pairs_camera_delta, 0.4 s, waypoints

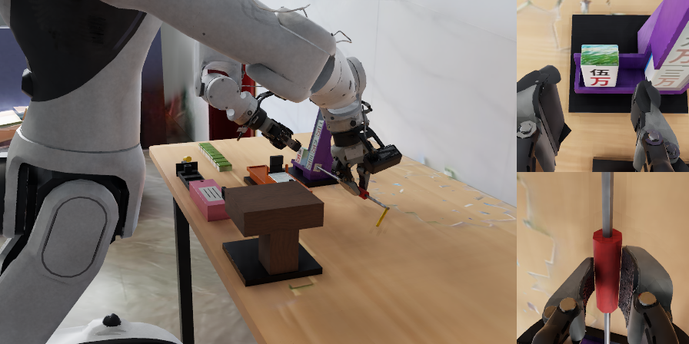R 216 40 1150, 25 91 32, -90 35 -26, 18. L 85 -73 1369, 74 48 47, 38 28 -88, 49. Camera 442, 0 -95 -31

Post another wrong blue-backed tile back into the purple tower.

R: position x=+0 y=+0 z=+0 rotation rx=+0.0 ry=-0.1 rz=+0.0 grip=-14 | L: position x=+26 y=+13 z=+15 rotation rx=+0.2 ry=-0.1 rz=+0.3 grip=+1
